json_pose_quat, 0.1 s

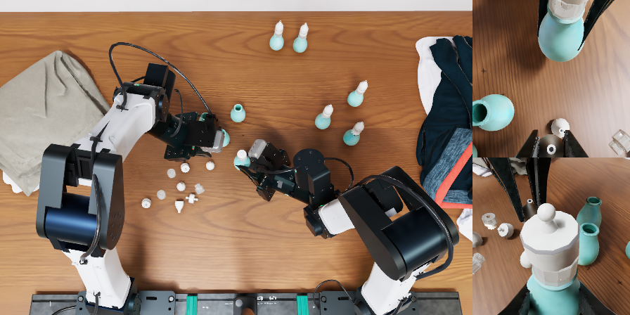R 307 7 68, 48 80 -36, 86 -51 0, 26. L 330 88 79, -10 -60 -80, -98 18 -2, 18. Camera 24 30 908, 33 -1 -94, 0 -100 1
{"right": {"position": [0.307, 0.007, 0.068], "rotation": [0.280, -0.718, -0.405, -0.492], "gripper": 0.026}, "left": {"position": [0.330, 0.088, 0.079], "rotation": [0.240, 0.604, -0.731, 0.211], "gripper": 0.018}}

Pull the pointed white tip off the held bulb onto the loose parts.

{"right": {"position": [0.307, 0.007, 0.069], "gripper": 0.016}, "left": {"position": [0.330, 0.102, 0.045], "rotation": [0.228, 0.612, -0.735, 0.183], "gripper": 0.003}}
